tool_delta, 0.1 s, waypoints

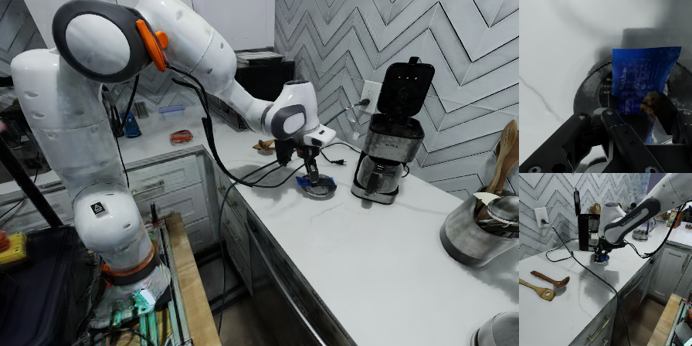R 181 469 618, 24 97 -1, 0 1 100, 41. Camera 515, -1 57 82, 100 2 0

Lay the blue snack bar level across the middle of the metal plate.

R494502508499497499460
